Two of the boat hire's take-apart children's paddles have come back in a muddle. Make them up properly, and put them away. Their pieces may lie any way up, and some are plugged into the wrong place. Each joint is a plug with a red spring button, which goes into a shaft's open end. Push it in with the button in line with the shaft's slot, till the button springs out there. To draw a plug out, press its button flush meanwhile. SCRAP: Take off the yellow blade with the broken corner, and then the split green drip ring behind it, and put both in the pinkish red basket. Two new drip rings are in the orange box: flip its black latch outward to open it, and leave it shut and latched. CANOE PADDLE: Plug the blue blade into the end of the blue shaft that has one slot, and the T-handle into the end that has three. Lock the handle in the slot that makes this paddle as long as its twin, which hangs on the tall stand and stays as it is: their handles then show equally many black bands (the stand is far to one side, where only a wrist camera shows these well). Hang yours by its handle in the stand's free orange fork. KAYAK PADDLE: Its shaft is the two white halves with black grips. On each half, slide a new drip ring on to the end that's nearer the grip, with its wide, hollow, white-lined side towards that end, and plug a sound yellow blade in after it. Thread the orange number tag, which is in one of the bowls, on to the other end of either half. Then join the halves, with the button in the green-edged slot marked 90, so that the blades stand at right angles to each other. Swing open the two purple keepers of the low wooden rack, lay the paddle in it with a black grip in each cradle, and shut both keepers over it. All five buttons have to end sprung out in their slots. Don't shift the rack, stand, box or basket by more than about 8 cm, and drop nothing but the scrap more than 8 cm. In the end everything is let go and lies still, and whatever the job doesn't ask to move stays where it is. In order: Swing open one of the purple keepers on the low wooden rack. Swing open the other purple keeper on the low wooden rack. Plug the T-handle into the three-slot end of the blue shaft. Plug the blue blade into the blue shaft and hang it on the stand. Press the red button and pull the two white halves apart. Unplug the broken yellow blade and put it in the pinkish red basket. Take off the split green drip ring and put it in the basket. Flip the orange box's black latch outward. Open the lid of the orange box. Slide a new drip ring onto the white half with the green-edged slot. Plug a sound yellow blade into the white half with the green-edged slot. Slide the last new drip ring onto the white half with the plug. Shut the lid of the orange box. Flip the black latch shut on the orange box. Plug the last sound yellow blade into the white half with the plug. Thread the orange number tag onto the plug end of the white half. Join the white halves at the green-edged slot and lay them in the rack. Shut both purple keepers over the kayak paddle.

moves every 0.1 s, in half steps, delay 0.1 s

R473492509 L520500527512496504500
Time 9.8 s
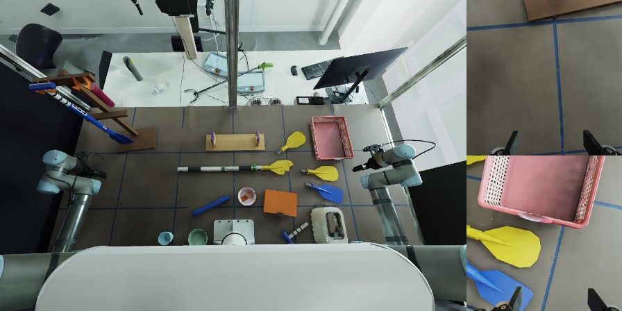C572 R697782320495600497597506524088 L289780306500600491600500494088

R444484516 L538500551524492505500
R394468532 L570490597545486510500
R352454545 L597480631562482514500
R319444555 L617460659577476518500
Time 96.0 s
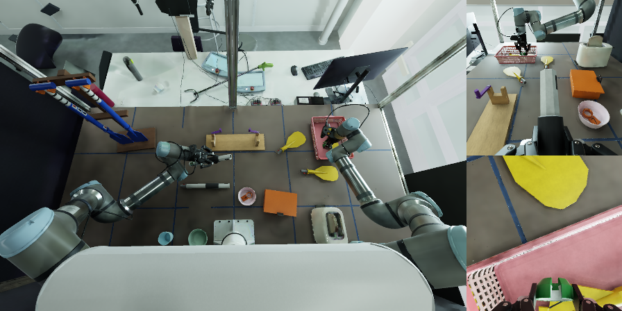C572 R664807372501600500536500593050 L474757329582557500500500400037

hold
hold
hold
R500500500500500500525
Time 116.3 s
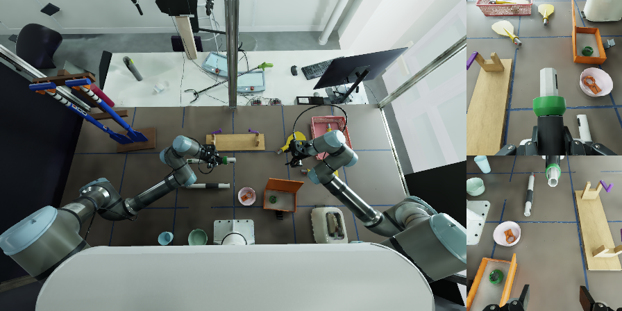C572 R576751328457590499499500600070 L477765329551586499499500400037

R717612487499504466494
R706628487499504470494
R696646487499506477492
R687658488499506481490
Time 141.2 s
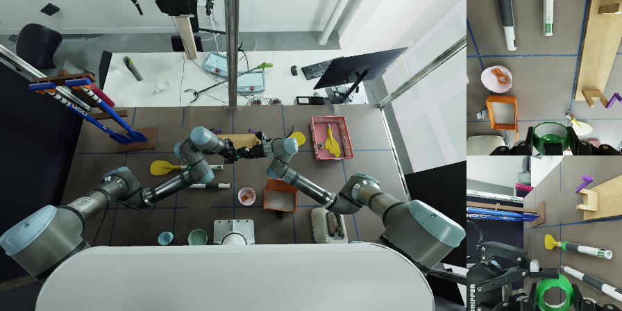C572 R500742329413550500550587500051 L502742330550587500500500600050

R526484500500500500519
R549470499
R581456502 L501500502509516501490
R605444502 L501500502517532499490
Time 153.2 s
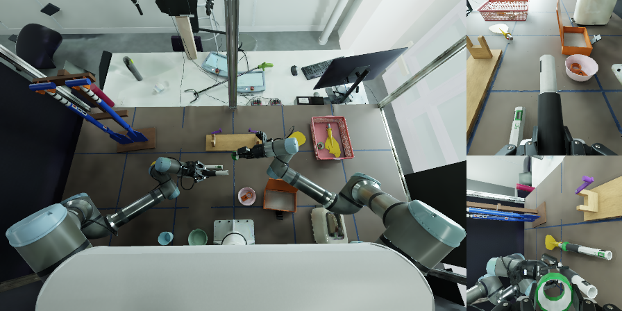C572 R500742330413549500549587500050 L458783316569572501502500400037

L515386589501504450490
L539402564501502465490
L553424539500502478490
L558440521500500489490
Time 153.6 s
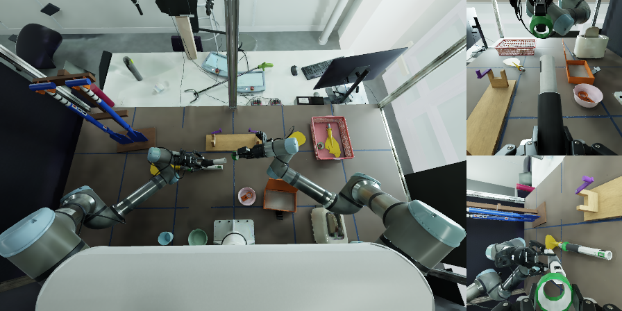C572 R500742330413549500549587500050 L459768327583555500501500400037

L550456512500500494490
L542468507
L530478505
L519486503
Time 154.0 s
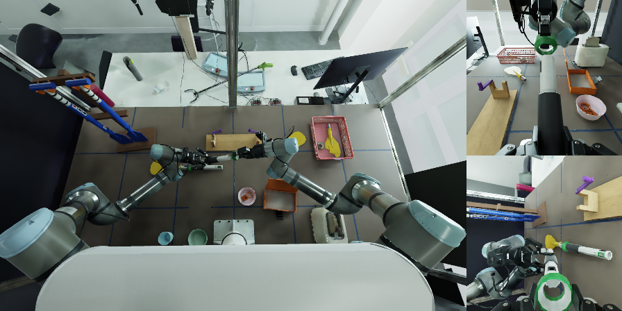C572 R500742330413549500549587500050 L465763329585552500500499400037

L512492502
L507496501
L504498500
hold
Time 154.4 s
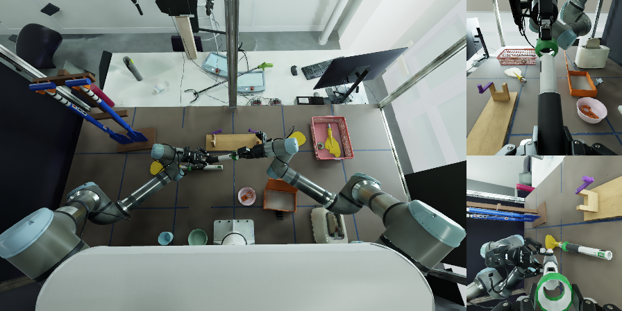C572 R500742330413549500549587500050 L467761329585552500501500400037

hold
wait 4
R491502499498500496490
R483502501500500494490
R474506500500500494490
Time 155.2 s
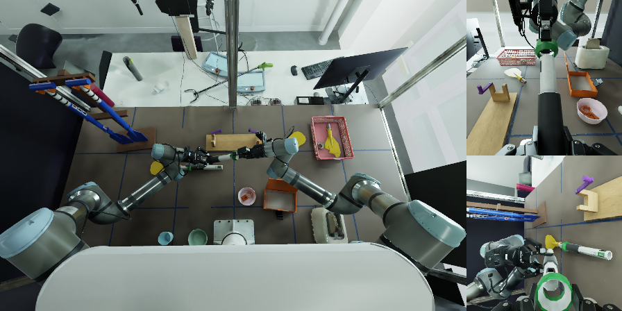C572 R500742330413549500549587500050 L467761329586552500500500400037

R471508499
R461518499
R452526500
R440536501
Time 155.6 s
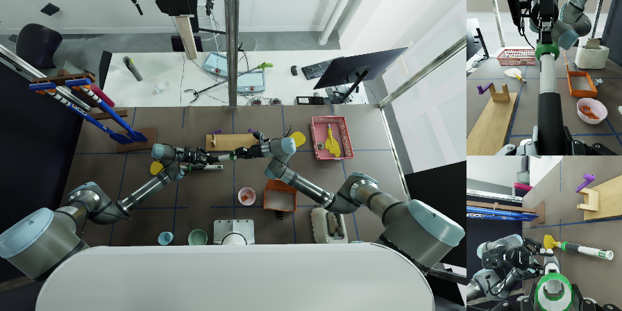C572 R496743329414551500551586500050 L467761329586552500500500400037

R434542501
R431542500
R434542501
R444534501
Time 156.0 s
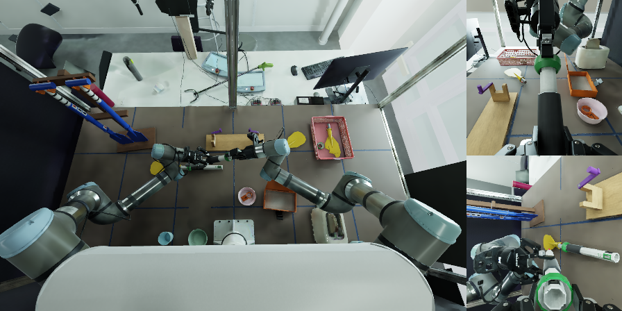C572 R489747329414551500551586500050 L467761329586552500500500400037

R455528501
R470520500
R481512501
R489508500
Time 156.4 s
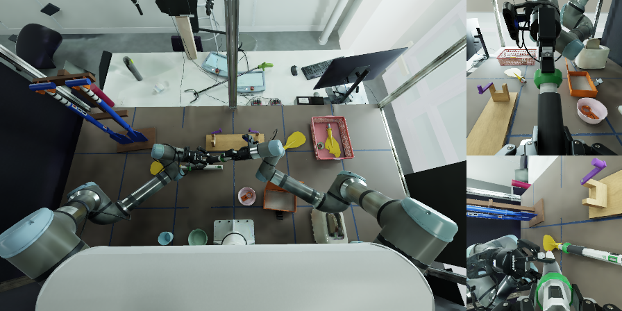C572 R483751329414551500551586500050 L467761329586552500500500400037

R494504500
hold
hold
hold
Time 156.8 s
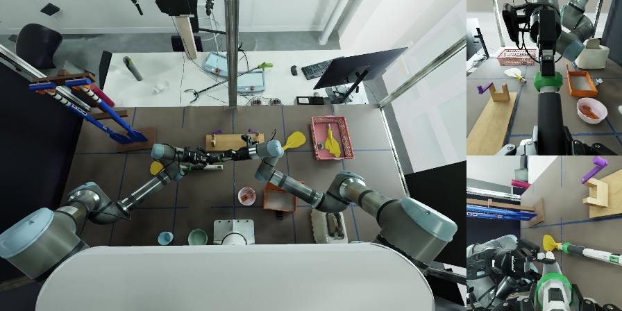C572 R482751329414551500551586500050 L467761329586552500500500400037

hold
R503500501499500498520
R503500501500500500520
R504498500500500500520
R504498500500500500520
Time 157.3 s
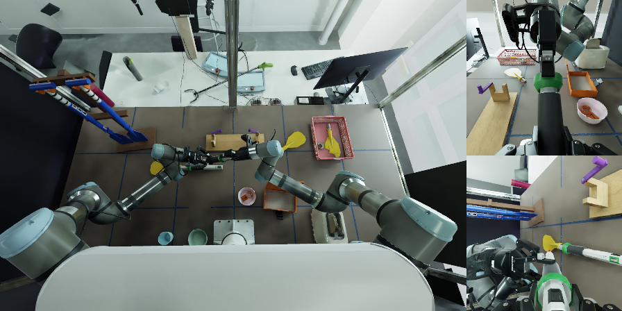C572 R482751329414551500551586500051 L467761329586552500501500400037

R532480500500500500519
R559464502
R612448495504494494500
R656436490509486490500
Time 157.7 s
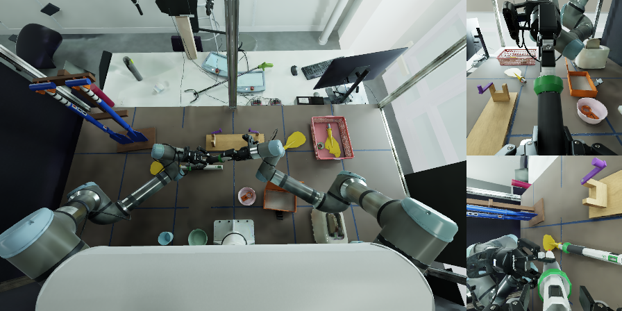C572 R486749329414551499551586500070 L467761329586552500501500400037

R689460470524464473493
R707486452537444459493
R714516436547426446488 L497514503502502514490
R714536425553414439488 L494528507502502527490
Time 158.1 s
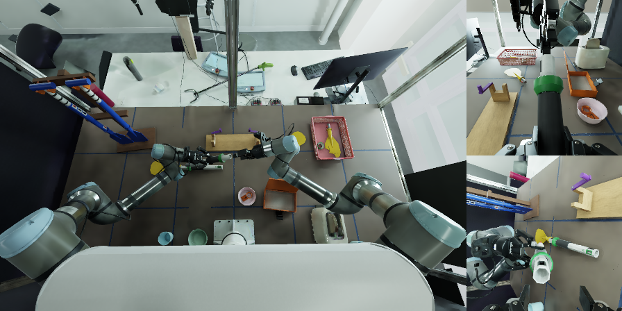C572 R509745326422562493560577519065 L467761329585552500501500400037

R710546422556408436487 L489544511503502544490
R666538436542426450489 L489538511501502539490
R673544431545420447492 L486546512502502547490
R686550426550416443488 L487540512500502543490
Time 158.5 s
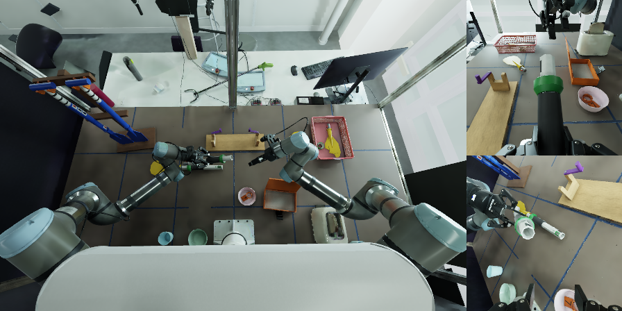C572 R527749319440579486565558549056 L466766330577563500500501400037

R698554423554410437492 L487538510501502540490
R709558419559404433489 L490528506501500530490
R714560417559402428489 L494520502499500520490
R704554423554408432489 L496512502500500511490
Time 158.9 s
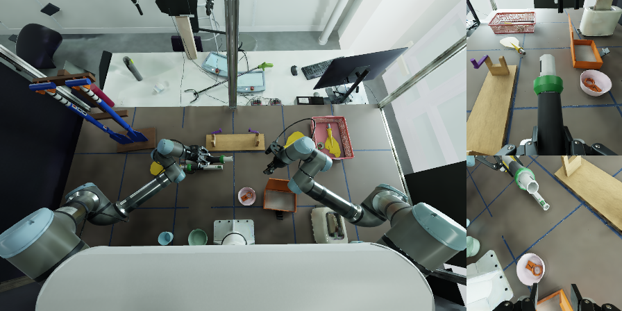C572 R552757310469595491550524583046 L465770332565576500499501400037

R687546430550416438491 L497506499
R652536444540430449493
R623528456533444459494
R581518471524462473500
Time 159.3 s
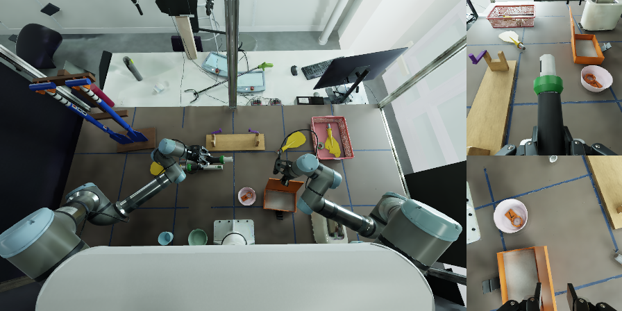C572 R573763302495600504522497598036 L465771332563577500499501400037

R551510481515476483500
R529504490507486491500
R513500495503494497500
R506500498
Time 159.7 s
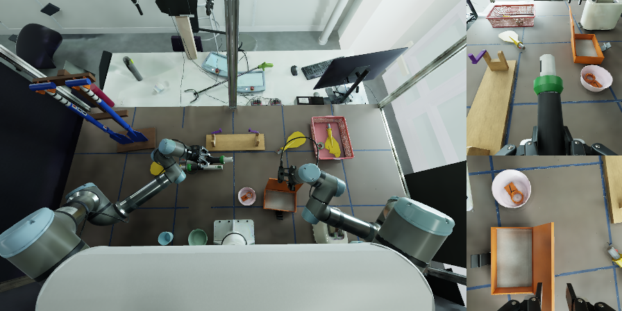C572 R579764300501600510512490599035 L465771332563577500499501400037

R504500498
hold
hold
hold
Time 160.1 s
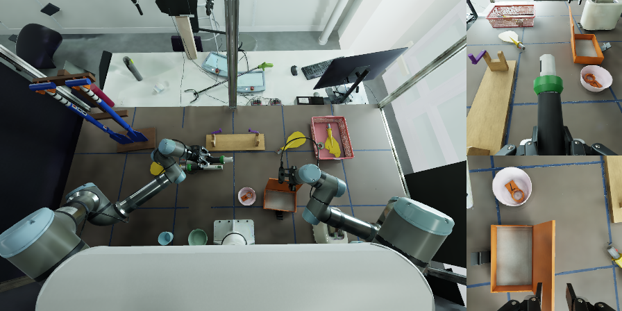C572 R579764300501600510511490599035 L465771332563577500499501400037

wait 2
R499526503
R499552507
R498582512
R499602513502498499500
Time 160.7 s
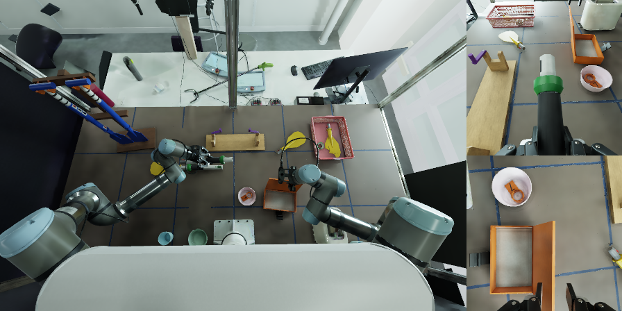C572 R579767300501600510511490599035 L465771332563577500499501400037

R496584474510498498500
R492560434516500498500
R489540394529500497500
R486526370539500495500
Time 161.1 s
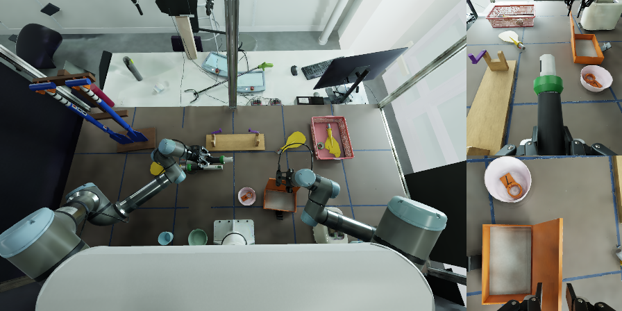C572 R578777296502599514511486598035 L465771332563577500499501400037

R485532359545500494500
R484542355550500495500
R483560364549500497500
R482574371549498497500
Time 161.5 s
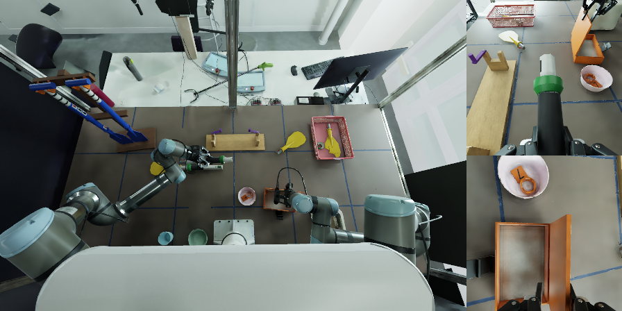C572 R577781281505595530510470595035 L464771332563577500499501400037

R485582389540498499500
R487588404536498498500
R490594424527498498500
R494596438519498499500
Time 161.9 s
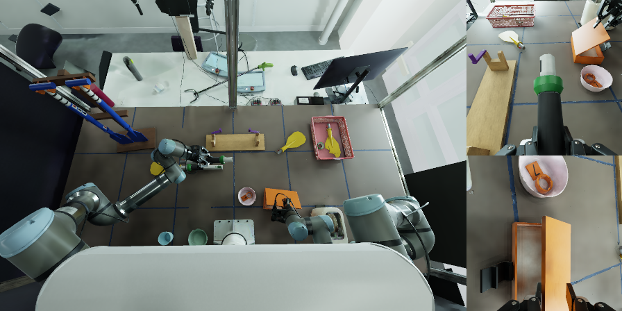C572 R575791268505588546510453588035 L464771332563577500499501400037

R494592453513498499500
R496590463508500499500
R496550463503500501528
R494512459498500501528
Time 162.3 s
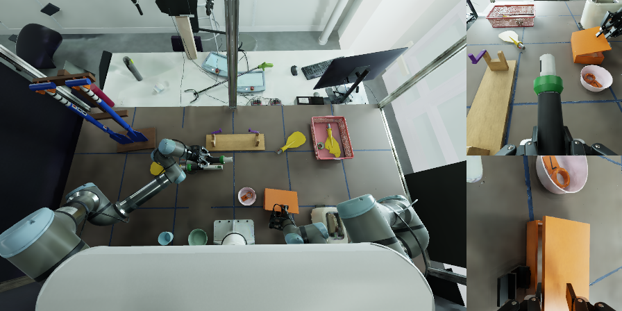C572 R574803261506585552509448585035 L464771332563577500499501400037

R492498432488500503540
R490498407479500502540
R490528411479500502540
R494558422483500501526
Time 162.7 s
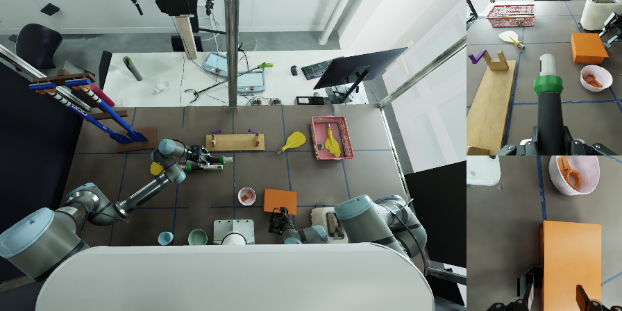C572 R573803254505587549510451587066 L464771332563577500499501400037

R497570462491500499516
R499576498500500500512
R503558533506500500500
R506540558510500498500
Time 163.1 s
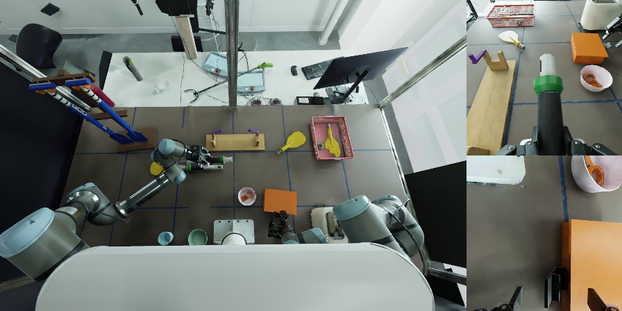C572 R573810248505590544510455589087 L464771332563577500499501400037

R506508558514500498500
R506482552518500497500
R505462543516500498500
R505452539512500497500
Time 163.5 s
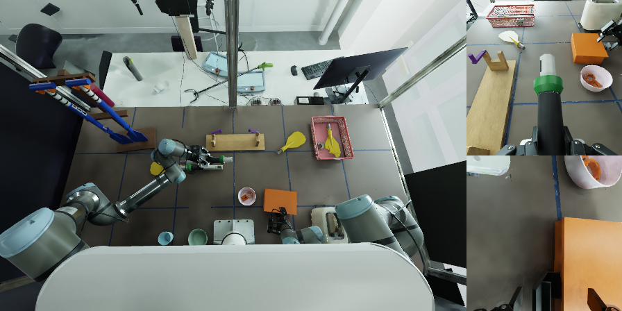C572 R574812254505587549510451587087 L465771332563577500499501400037

R504448537508500499500
R505450539
R506458541
R506464541
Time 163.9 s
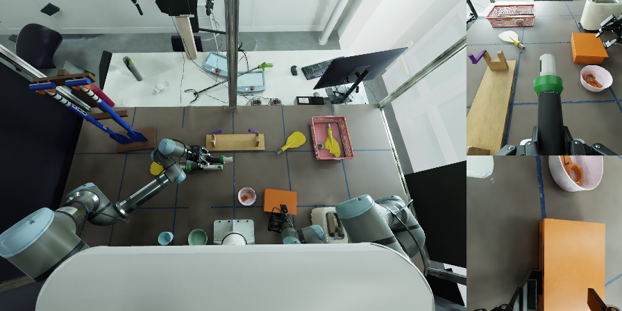C572 R574807259506585552510448585087 L465771332563577500499501400037

R504474537
R505480534
R504486524
R502492516
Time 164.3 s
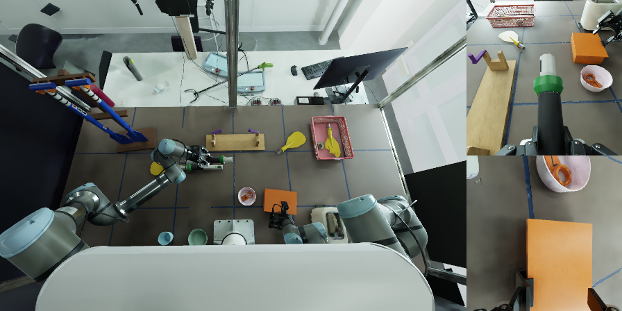C572 R574803263506585553510447584087 L465771332563577500499501400037

R501474491
R499458470
R498448458
R495444450
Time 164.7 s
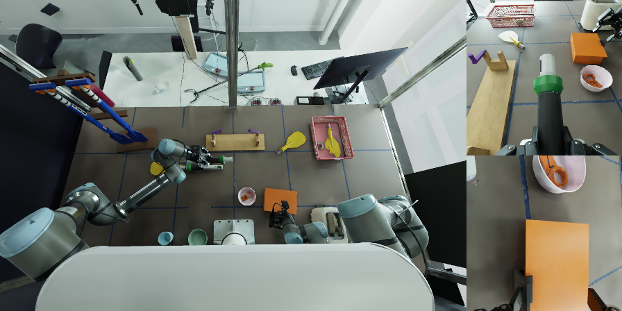C572 R574800262506585553510447584087 L465771332563577500499501400037

R497458462
R498472475
R498484486
R500492494
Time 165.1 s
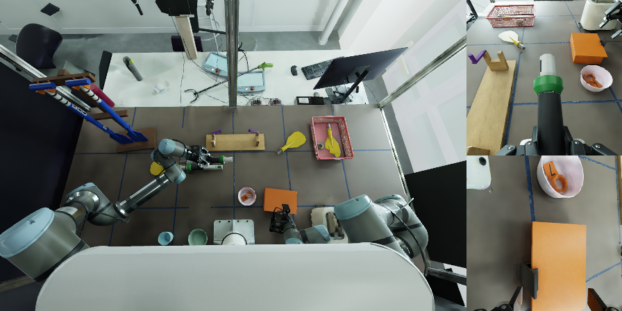C572 R574795258506585553510447584087 L465771332563577500499501400037

R501496497
hold
hold
hold
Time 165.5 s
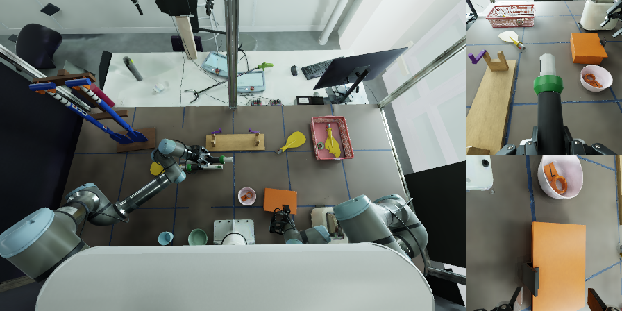C572 R574794257506585553510447584087 L465771332563577500499501400037

hold
R500476515
R501450528
R500402552
R501364571
R506356610495494498500
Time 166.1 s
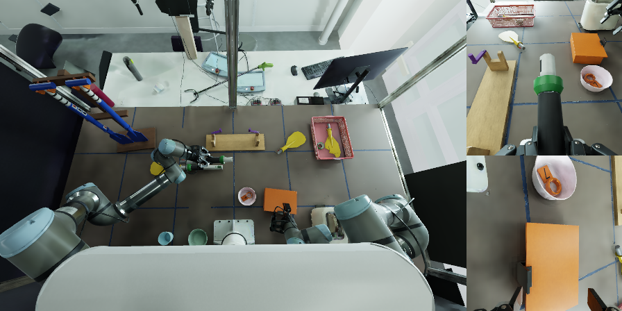C572 R574787261506585553509447584087 L465771332563577500499501400037

R512360640490488496500
R523408672484476492494
R528454694477468490494
R533502707473462487489
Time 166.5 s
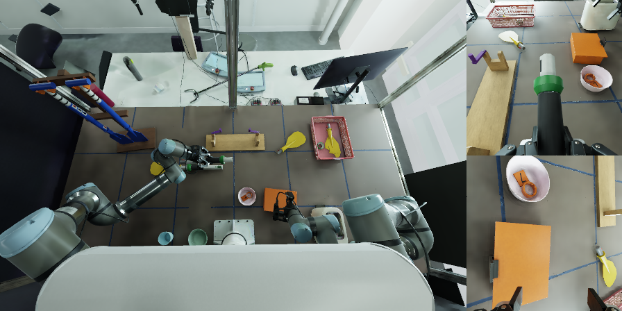C572 R576774276506587550505450586087 L465771332563577500499501400037

R536538714471458486489
R537558718469454487489
R538568720469454487491
R539572722469454487491
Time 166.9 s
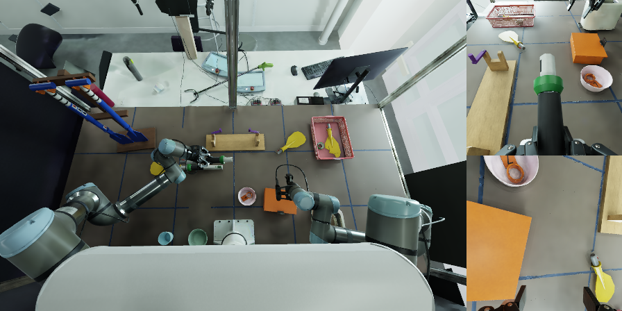C572 R580777300505592539487461591077 L465771332563577500499501400037

R542574723468454485492
R542576723468454485491
R543576722466454486492
R543576720466454486490
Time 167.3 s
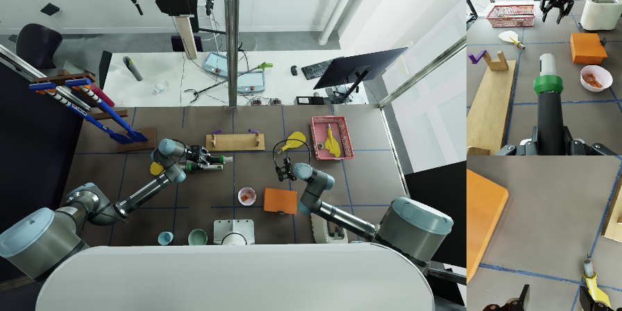C572 R586788329505596526465477591069 L465771332563577500499501400037

R544574718468456485492
R538566698471460486492
R534560678473464487493
R529548646478470489494
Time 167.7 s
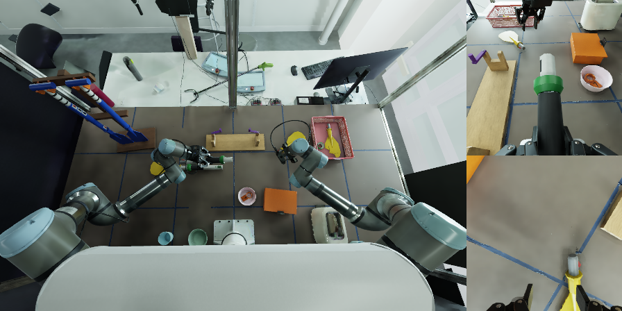C572 R591797354508599514448492585060 L465771332563577500499501400037

R523540618482476492500
R516526582487484495500
R510514552492490497500
R505506528496494500500
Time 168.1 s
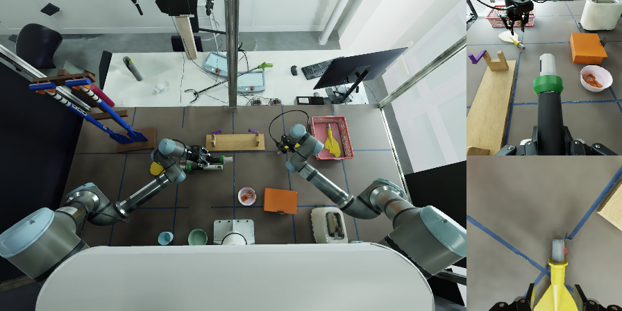C572 R593802367510599508440500580056 L465771332563577500499501400037

R502502514
R499500509
R498498505
R498498505
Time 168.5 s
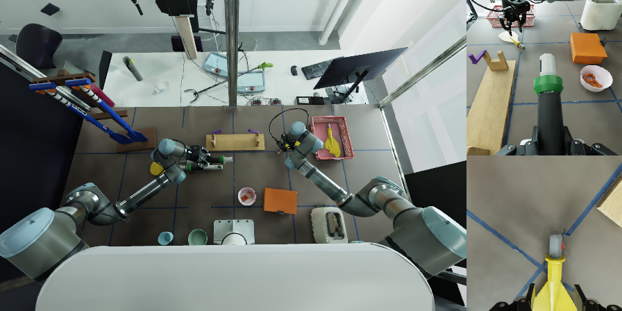C572 R594803369510599507439501579056 L465771332563577500499501400037

hold
hold
hold
hold
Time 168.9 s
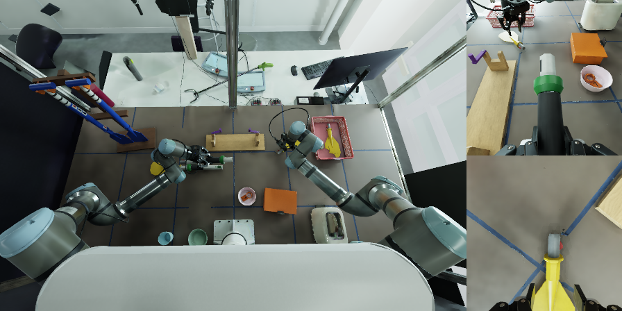C572 R594802369509599507439500579056 L465771332563577500499501400037

hold
R497524497501504497500
R494548496503506497500
R496568495503506497500
R497582497503506497500
R499580498
R503574501
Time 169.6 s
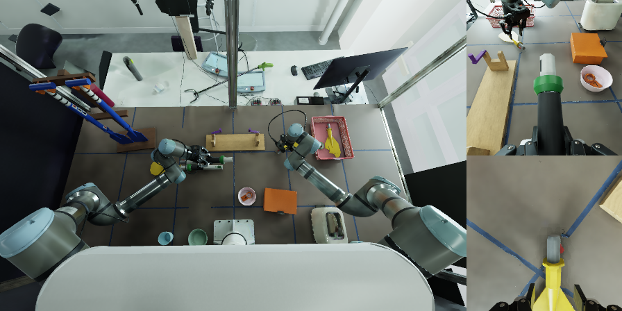C572 R593810369511599508441500581056 L465771332563577500499501400037

R503560501
R503546501
R500532500500500500460
R499522498500500500460
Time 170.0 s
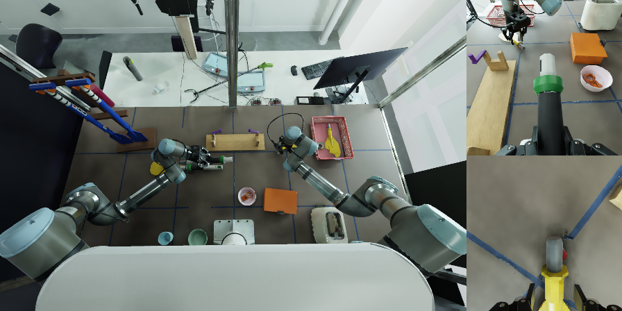C572 R594817370511599508442500581056 L465771332563577500499501400037

R499512498500500500460
R499506498
R499500498500498500460
R498498496500498500471
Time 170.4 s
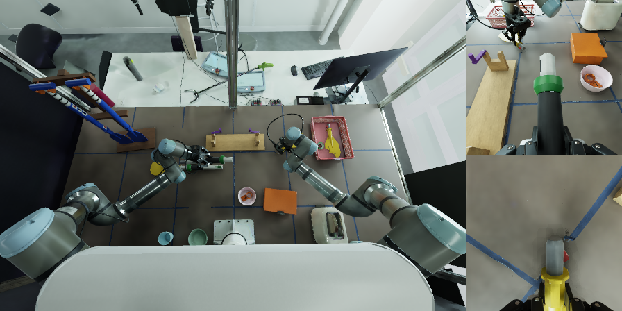C572 R594818370511599508442500581026 L465771332563577500499501400037

R498498496500498500474
R498498496500500500474
R499500498499500498474
hold
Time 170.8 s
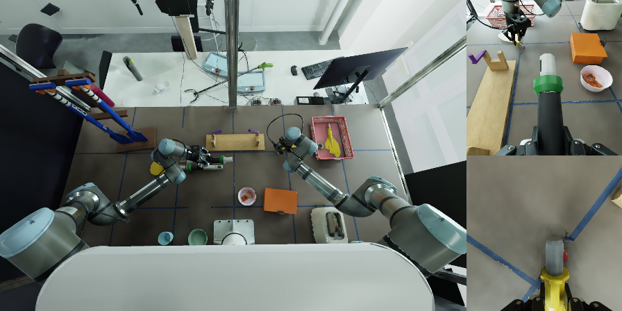C572 R593817370511599509441500581026 L465771332563577500499501400037

hold
hold
hold
hold
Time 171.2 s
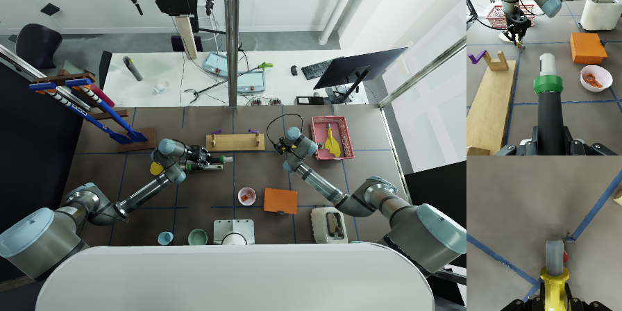C572 R594818369512599508442500581026 L465771332563577500499501400037

R498472501
R500442500
R489392500
R481348501
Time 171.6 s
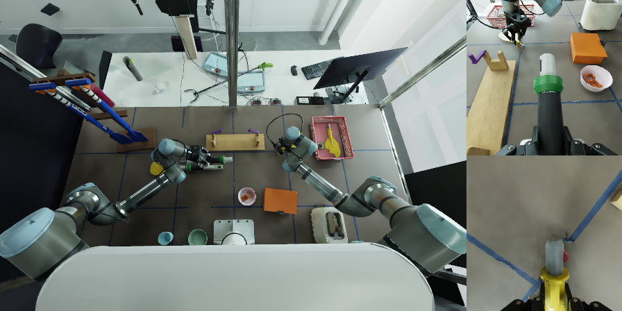C572 R593815369512599508441501581026 L465771332563577500499501400037

R463320494500504500490
R445302486502508499490
R411310463502518495490
R388324442505528491490
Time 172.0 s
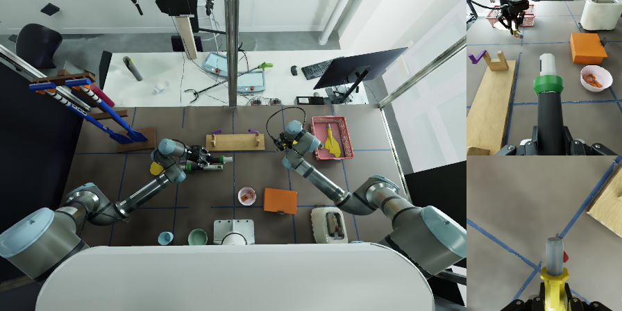C572 R589796369513599508442501582026 L465771332563577500499501400037

R366350416507540486490
R350372397509548481490
R339392382511554478490
R334402375510558477490
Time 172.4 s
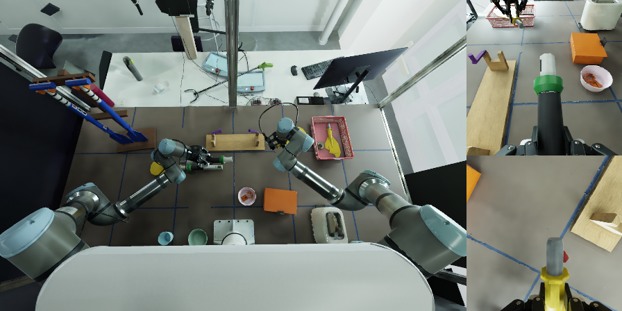C572 R573777360519598508455501589026 L465771332563577500499501400037

R334410375512558476490
R337416377511558478490
R345426386511552478490
R351434395509548481490
